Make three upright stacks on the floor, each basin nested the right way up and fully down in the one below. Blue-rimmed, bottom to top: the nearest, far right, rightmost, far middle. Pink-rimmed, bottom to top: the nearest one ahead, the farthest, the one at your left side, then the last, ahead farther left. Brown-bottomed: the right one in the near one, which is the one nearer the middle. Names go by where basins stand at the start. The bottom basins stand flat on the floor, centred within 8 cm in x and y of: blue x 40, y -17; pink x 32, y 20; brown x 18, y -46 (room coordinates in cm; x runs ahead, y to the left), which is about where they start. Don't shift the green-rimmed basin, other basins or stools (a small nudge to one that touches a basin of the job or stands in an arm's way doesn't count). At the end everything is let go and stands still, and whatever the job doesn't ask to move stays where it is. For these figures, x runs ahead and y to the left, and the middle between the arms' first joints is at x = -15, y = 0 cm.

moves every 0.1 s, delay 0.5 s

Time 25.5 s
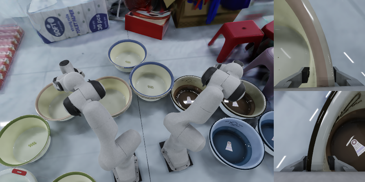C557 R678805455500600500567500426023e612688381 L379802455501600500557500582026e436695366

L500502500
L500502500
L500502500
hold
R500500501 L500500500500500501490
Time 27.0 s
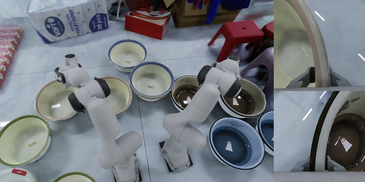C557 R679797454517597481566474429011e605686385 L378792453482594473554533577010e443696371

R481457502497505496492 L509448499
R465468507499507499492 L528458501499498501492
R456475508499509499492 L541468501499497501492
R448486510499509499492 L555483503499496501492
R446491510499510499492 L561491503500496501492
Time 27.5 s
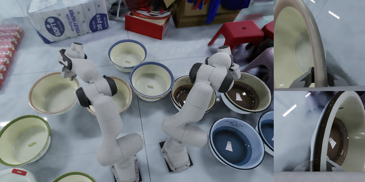C557 R678781454534586462558449437008e596683388 L377773452469584454548555569008e451696375

R446496509499510499492 L563496502500496501492
R448495509499510499492 L563497502500496501492
R448494509500510499492 L563496502499496501492
R447494509500511499492 L562495502499496501492
R447494508499510499492 L562496503500496501492
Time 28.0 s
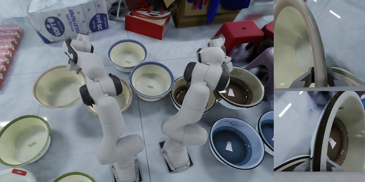C557 R657770459530585456549447431008e588677386 L397757455471583453545556570008e459688372

R448495508499510499492 L563496502500496501492
R451495508500510499492 L561496502500496501492
R454495507499510499492 L559495502500496501492
R466496505499508499492 L547496502500496501492
R475496504499506499492 L535495501499497501492
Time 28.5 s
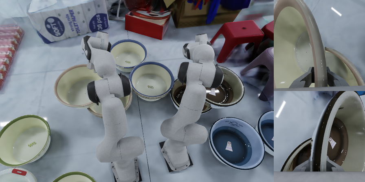C557 R628770465522585452536447423008e580677387 L430757457474583451540556572008e469683371

R489496501500503499492 L518496501
R495495499 L508497500
R500495499 L501497499
R501495498 L500496498
R501495498 L499496498
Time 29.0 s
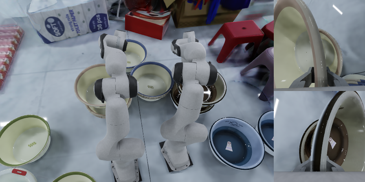C557 R603770470515585449524447419008e574677389 L461757459477583449536556575008e478683372

R501495498 L499496498
R501495498 L499496499
R501495498 L499496499
R501496498 L499497499
R501498498
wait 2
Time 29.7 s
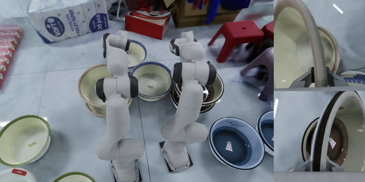C557 R602769470514585449523447419009e574677389 L463757460477583449535556575008e479683372

hold
hold
hold
hold
hold
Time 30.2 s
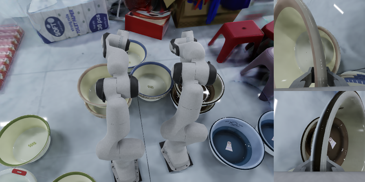C557 R602769470514584448523446419009e574677389 L463757460477583449535556575008e479683372

hold
R502503500 L500502500
R504505499 L500505500
R509517497501501501492 L500518499502499499492
R513527495501502501492 L499529499502498499492
R511540496502502502492 L499543499503497498492
R506544498503502502492 L499547500503497498492
R500539501503502502492 L501543501503498498492
R500533501502502502492 L500536500502498498492
R501518501 L500519501
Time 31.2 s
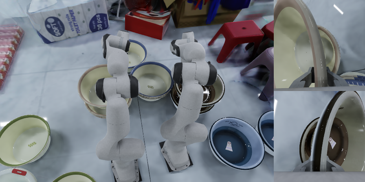C557 R604772469514585449522447418009e574677389 L463761459477583450534555576008e479683372

R501510501 L500509501
R499500503501500500515 L501500503500500499515
R499497506501500500515 L503496506501500499515
R498495507500500500529 L503495507500500500530
R498496508500500501516 L503496506500500500514
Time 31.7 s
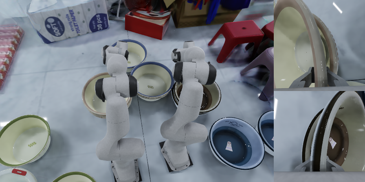C557 R607791468510587451520450416008e576681394 L463781459481586452533551579008e477686375

R498498507500501501524 L503497507500500500524
R498497508501501501515 L503497507500499500514
R498499505500500501510 L501498505499499500509
R498501502 L501501503
R499504501 L501503501
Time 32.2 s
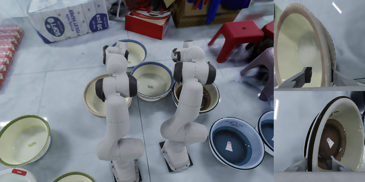C557 R606790469511587452520451415038e576682394 L464780461482586453533550580039e477687375

R500503502 L500502501
R500503502
R500503502
R500502501
hold
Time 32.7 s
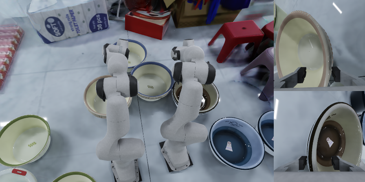C557 R606788471510587452520451415053e576683395 L464779462482586453532551580052e478688376

hold
hold
hold
R500497500 L501497502501500499500
R500495500 L501495505502500499500
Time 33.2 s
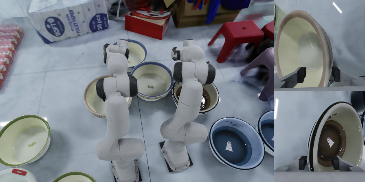C557 R606789471510587452520451415053e576683395 L464779462482586452533551580052e478688376

R502479500 L502486516506499498500
R505466500 L503480526510498497500
R517450501 L505483543516497495500
R527445501 L507491552519496493500
R533451502 L508509558520496492500
R531459502 L507518557520496493500
R519478502 L506525546516496495500
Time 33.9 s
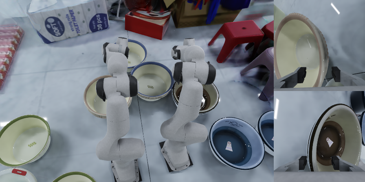C557 R606784472509587452521451415053e576682394 L465776467484589458533545583052e477689377

R510490501 L506525535512497495500
R502499501 L503516519507498497500
L500508510504499498500
hold
hold
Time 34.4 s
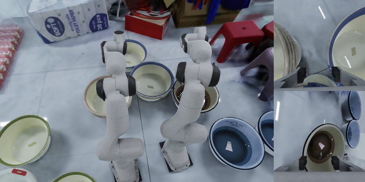C557 R620759473509588452520452415053e579678390 L469778496497600493530507595052e475697382

hold
hold
hold
hold
hold
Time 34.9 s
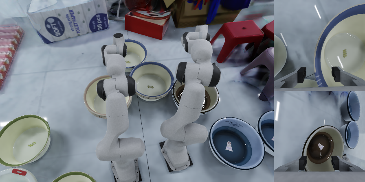C557 R621759473509587452521451415053e579679390 L469783502500600500528500596052e475702385

hold
L499503500
L498507500
L498522501
L498534501
L499542501
L500539501
L500523502500500501460
L500512502500500501460
